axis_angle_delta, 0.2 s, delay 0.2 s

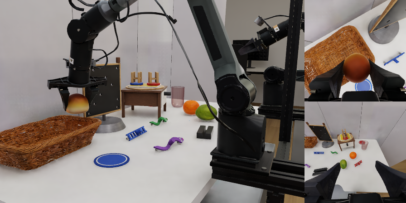R 114 -307 280, 87 3 -49, 5 -100 4, 100. L 463 283 126, 32 -16 -93, -48 -88 -1, 57. Camera -123 877 282, 48 -86 -18, -87 -49 0

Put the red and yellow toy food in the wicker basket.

right position: 0.0 0.0 0.0
left position: 2.4 5.2 -2.6; rotation: 0.26 0.83 0.49 0.8; gripper: 5.3
